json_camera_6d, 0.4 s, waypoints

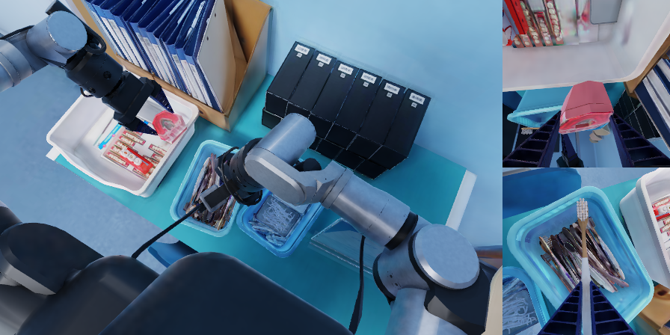R -68 47 744, -45 31 84, -59 -81 -2, 12. L -221 -114 769, 50 44 75, 47 -86 19, 64. Camera 867, 0 -32 -95
{"right": {"position": [-0.068, 0.047, 0.744], "rotation": [-0.675, 0.500, -0.542, -0.588, -0.809, -0.015], "gripper": 0.012}, "left": {"position": [-0.221, -0.114, 0.769], "rotation": [-0.727, -0.258, 0.636, 0.470, -0.863, 0.187], "gripper": 0.064}}

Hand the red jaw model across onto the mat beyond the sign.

{"right": {"position": [-0.074, 0.044, 0.762], "rotation": [-0.662, 0.518, -0.541, -0.603, -0.798, -0.025], "gripper": 0.000}, "left": {"position": [-0.213, -0.108, 0.766], "rotation": [-0.714, -0.266, 0.647, 0.485, -0.855, 0.184], "gripper": 0.024}}
